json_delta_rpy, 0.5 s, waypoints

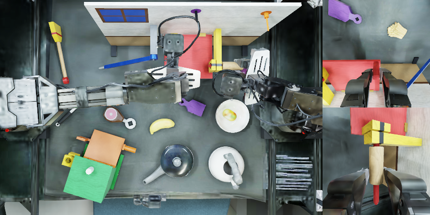R 142 -242 167, 48 28 -83, 86 1 51, 24. L 111 -35 167, 32 1 -95, -1 100 0, 14. Camera 1 2 868, 2 -2 -100, 1 -100 2

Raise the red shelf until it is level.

{"right": {"position": {"x": -3.0, "y": 11.9, "z": 6.9}, "rotation": {"roll": 1.5, "pitch": -0.4, "yaw": 1.1}, "grip": 0.00}, "left": {"rotation": {"roll": 0.0, "pitch": -0.1, "yaw": 0.0}, "grip": 0.00}}
